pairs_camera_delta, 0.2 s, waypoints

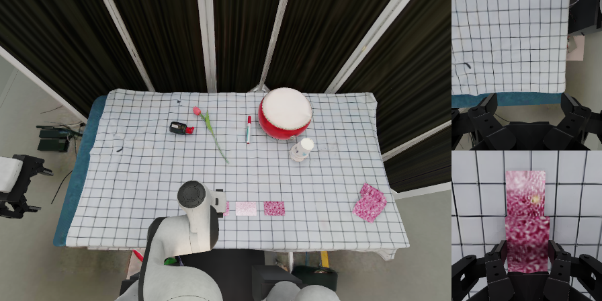R -88 226 802, -1 37 93, -1 93 -37, 52. L -491 108 546, 0 37 93, -4 93 -37, 85. Camera 877, 2 -37 -93

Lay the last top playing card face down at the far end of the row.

R: position x=-17 y=-2 z=+3 rotation rx=+0.9 ry=+0.0 rz=+1.2 grip=-10 | L: position x=+0 y=+0 z=+0
